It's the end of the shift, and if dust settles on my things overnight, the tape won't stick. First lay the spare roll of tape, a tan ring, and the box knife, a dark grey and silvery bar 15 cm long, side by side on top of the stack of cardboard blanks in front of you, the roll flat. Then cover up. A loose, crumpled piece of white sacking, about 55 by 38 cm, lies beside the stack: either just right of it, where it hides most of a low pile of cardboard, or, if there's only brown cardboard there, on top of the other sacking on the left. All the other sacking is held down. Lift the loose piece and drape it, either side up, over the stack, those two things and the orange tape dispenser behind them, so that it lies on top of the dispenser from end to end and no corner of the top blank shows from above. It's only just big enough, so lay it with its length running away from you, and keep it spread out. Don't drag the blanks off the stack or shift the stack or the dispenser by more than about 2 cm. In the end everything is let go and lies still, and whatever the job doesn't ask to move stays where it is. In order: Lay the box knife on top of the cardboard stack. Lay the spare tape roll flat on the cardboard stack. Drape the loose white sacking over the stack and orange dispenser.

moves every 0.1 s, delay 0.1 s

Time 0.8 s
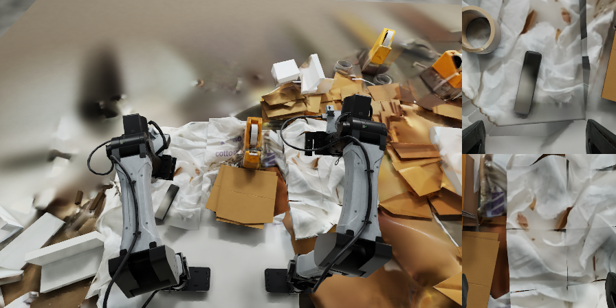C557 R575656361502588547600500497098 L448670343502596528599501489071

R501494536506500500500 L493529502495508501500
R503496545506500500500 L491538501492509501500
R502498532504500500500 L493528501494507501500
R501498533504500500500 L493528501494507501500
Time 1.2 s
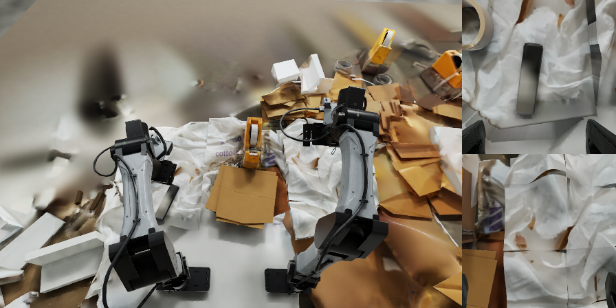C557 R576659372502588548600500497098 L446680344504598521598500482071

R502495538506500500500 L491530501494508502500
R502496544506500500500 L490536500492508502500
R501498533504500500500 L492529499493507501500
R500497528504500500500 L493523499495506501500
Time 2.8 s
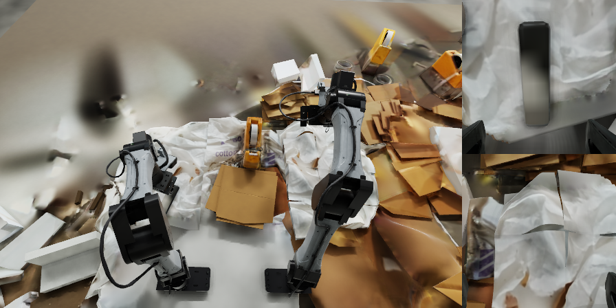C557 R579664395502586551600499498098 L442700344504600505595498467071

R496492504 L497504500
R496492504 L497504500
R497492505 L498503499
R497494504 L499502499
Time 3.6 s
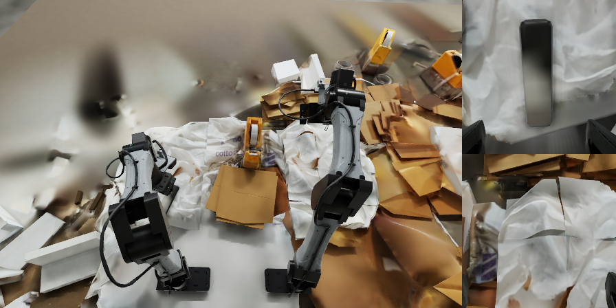C557 R579662396502585553600500498098 L441701344504600505594498467071

hold
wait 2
L500515500500500500494
L500530500500500500494
L501528497499500500494
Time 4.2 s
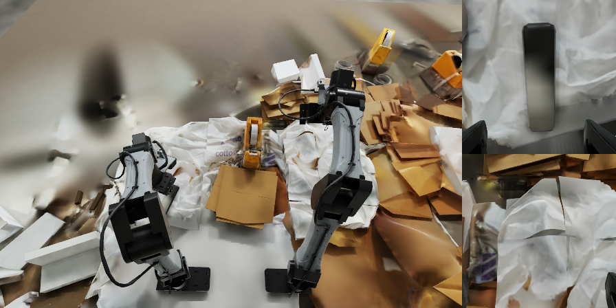C557 R579662396502585553600500498098 L441705345503600507594500467066

L501530496
L500529499
L501528497498499499500
L501525496
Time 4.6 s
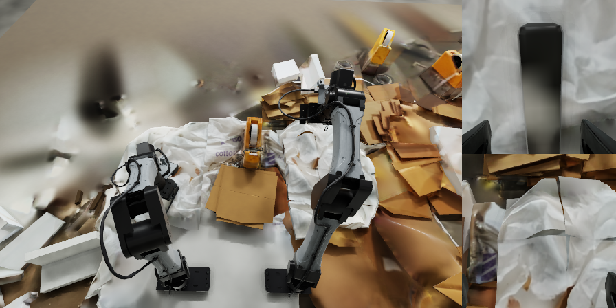C557 R579662396502585553600500498098 L441716344503600506594499467063

L500520499
L500517499
L501514498
L501510499
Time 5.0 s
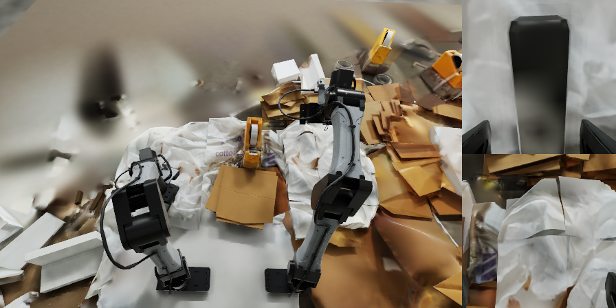C557 R579662396502585553600500498098 L441723344503600505594499467063

L501509499
L501508500
L501508499
L501508499
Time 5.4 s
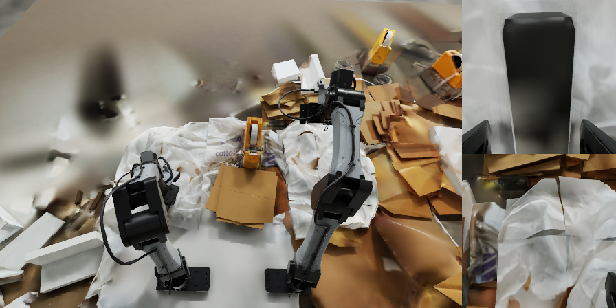C557 R579662396502585553600500498098 L441726344503600505594499467063

L501508499
L501506500500499500494
L501503500500499500494
L501500500500499500488
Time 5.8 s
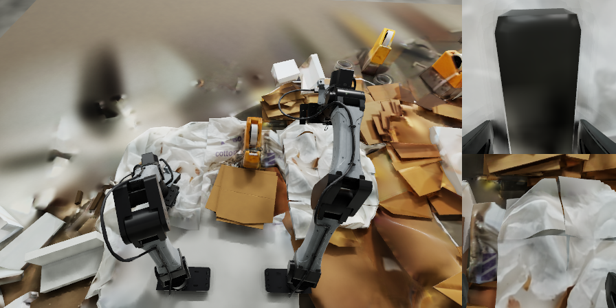C557 R579662396502585553600500498098 L441728344503600505594499467058

L501500500500499500488
L501500500500499500488
L500499500500499500488
L500499501500500500488
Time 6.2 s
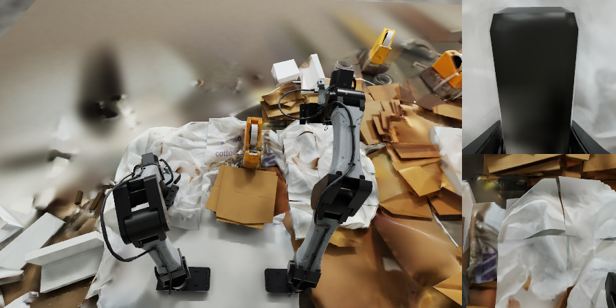C557 R579662396502585553600500498098 L441728343503600505595499467040

L500499501500500500488
L500499501500500500494
L500499501500500500494
L500499501500500500494
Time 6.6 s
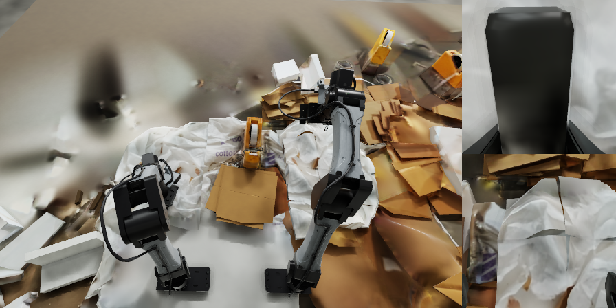C557 R579662396502585553600500498098 L441728343503600505595499468039

L500499501501500500504
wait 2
L504475501
L507451501
L514432507504500501500
L519424517509500503500
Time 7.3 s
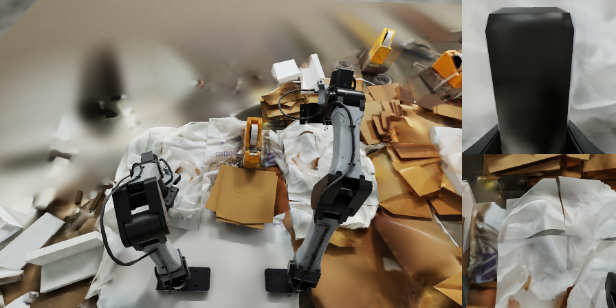C557 R579662396502585553600500498098 L443718340505600499595495469039

L530442515508499502500
L535461510506497502500
L539473506504496501500
L528479504503495501500
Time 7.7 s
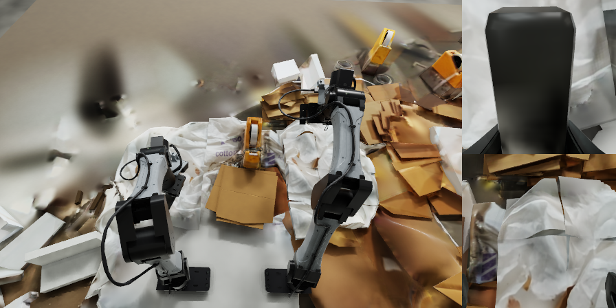C557 R579662396502585553600500498098 L455705343504600502594497467039

L528481506505495501500
L533484505505495501500
L541484504504495501500
L531485504504495500500
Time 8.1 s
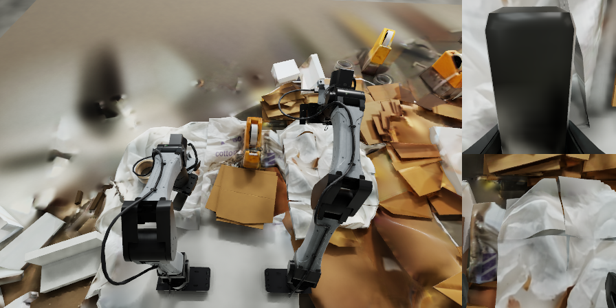C557 R579662396502585553600500498098 L466703343502600502595498468039

L531485505505494500500
L534486504504494500500
L543486504504495500500
L532488504504495500500
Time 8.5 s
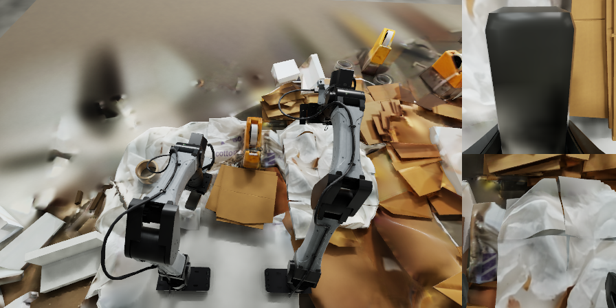C557 R579662396502585553600500498098 L478700344502600504596499471039

L531491503502495500500
L534493503501495501500
L542493503501495500500
L532494503502495500500
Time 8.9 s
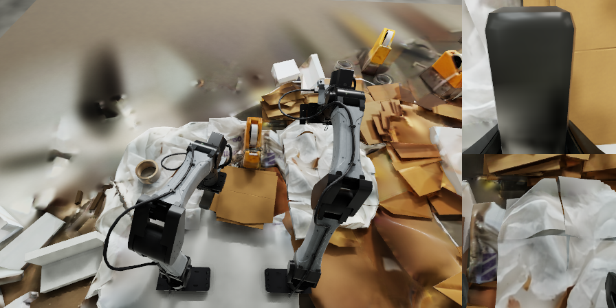C557 R579662396502585553600500498098 L489699344502600505596500473039

L531493503502495500500
L535492503501495501500
L543492503501496500500
L533494503502496500500
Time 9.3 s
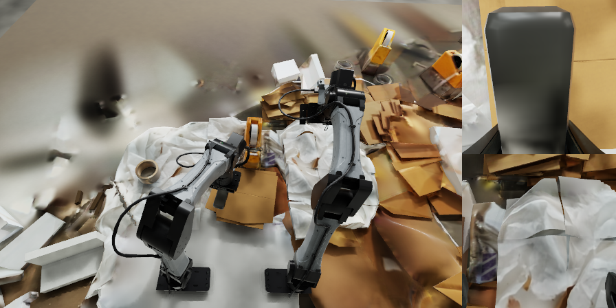C557 R579662396502585553600500498098 L501698344501600505597500475039

L532495503502495500500
L535495503502495501500
L541496502502496500500
L533497501501497500500
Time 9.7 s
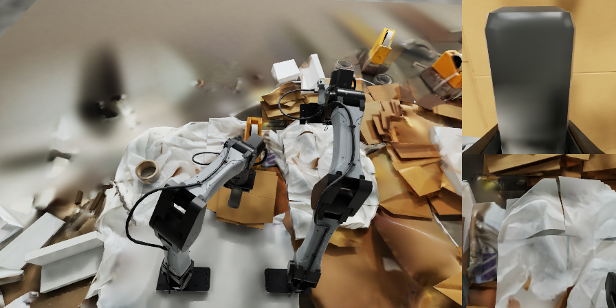C557 R579662396502585553600500498098 L515698344501600505597500478039

L527498502501497500500
L524498502
L523499502
L520499501
